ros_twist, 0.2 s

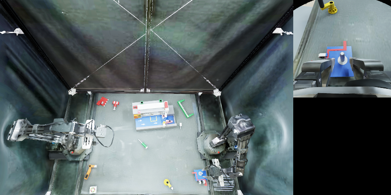R -183 -373 60, -5 70 -72, 100 4 -3, 28. L 3 283 252, 0 -30 -96, 100 -1 0, 48. Camera -204 28 1219, 43 -3 -90, -1 -100 3

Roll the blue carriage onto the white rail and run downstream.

right_twist: {linear: {x: 0.000, y: 0.017, z: -0.018}, angular: {x: 0.00, y: 0.00, z: 0.00}}
right_gripper: {position: 0.030}
left_twist: {linear: {x: 0.000, y: 0.000, z: 0.000}, angular: {x: 0.00, y: 0.00, z: 0.00}}
left_gripper: {position: 0.048}
